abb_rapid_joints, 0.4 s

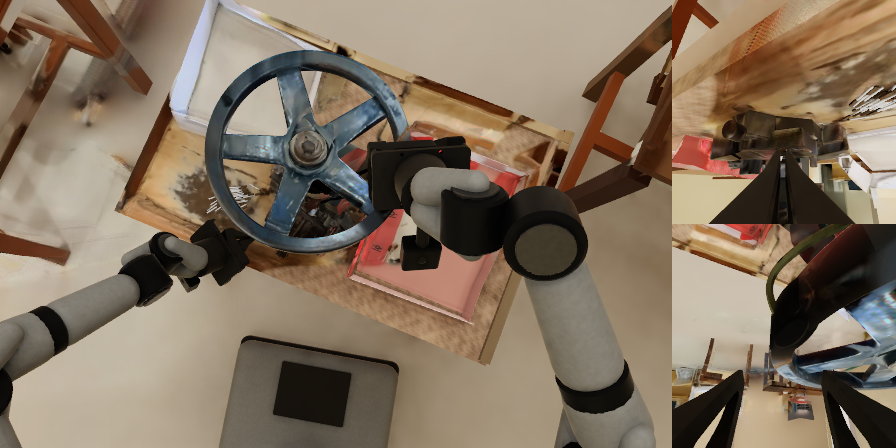R joints -76 38 -32 -91 -34 -68 -76, 524 -74 447, 54 15 -83, -25 97 1, 58. L joints -73 51 -104 -92 -108 -4 5, 419 157 66, 43 -44 -79, 71 70 0, 3. Camera 328 -24 1103, 14 3 -99, 18 -98 0
T_ROB_R: MoveAbsJ [-76.0,38.4,-32.2,-91.2,-34.4,-67.9,-75.5], vmax, fine, tool0;
T_ROB_R: g_MoveTo 58.3;
T_ROB_L: MoveAbsJ [-73.1,50.6,-104.3,-92.2,-108.0,-4.2,4.6], vmax, fine, tool0;
T_ROB_L: g_MoveTo 3.4;

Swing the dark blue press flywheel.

T_ROB_R: g_MoveTo 58.0;
T_ROB_L: MoveAbsJ [-74.9,49.7,-99.8,-98.5,-98.1,-9.9,-7.2], vmax, fine, tool0;
T_ROB_L: g_MoveTo 1.4;
